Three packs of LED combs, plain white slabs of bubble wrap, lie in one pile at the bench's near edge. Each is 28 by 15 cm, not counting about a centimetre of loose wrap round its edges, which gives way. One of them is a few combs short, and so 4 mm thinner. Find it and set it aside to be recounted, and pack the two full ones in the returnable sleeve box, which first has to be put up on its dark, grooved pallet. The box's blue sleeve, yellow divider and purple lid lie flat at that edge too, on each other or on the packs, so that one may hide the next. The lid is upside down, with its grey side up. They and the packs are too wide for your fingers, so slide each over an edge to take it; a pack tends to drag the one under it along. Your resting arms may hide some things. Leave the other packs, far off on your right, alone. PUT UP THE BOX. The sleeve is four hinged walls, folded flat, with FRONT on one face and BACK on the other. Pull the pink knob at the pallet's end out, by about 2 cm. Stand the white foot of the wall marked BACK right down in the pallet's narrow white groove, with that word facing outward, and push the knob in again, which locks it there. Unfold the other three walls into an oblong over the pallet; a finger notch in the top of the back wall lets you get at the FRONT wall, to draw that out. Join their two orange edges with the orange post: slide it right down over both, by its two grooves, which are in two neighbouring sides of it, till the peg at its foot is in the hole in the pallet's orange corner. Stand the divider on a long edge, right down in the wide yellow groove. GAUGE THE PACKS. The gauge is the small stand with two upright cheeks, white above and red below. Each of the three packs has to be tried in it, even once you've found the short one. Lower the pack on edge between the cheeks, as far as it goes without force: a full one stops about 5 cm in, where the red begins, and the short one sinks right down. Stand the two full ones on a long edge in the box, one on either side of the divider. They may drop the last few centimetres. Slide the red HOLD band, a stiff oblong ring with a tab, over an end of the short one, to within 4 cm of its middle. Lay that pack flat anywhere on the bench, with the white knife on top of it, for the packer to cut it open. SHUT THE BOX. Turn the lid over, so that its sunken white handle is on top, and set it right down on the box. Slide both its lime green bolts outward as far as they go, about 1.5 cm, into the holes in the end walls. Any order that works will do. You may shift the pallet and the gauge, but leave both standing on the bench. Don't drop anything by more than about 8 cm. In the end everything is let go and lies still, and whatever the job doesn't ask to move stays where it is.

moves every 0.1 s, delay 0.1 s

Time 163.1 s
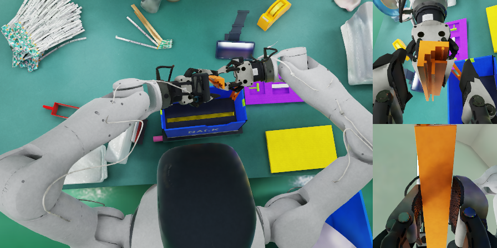C581 R516726323402510485518541411030e613690269 L521706314590533528513540409053e422639247

L507503501
L506502501500501500460
L504502500500500500460
L502501500500500500470
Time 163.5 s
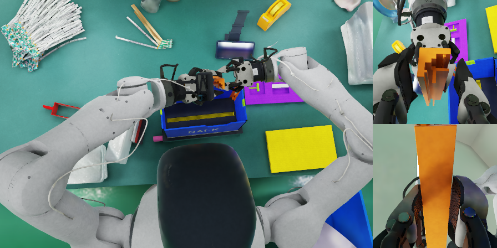C581 R516726323402510485518541411030e613690269 L523706315590533527512541409035e423639248

L501501499499500500481
L501501499499500500481
L501501499500500500482
L501501498
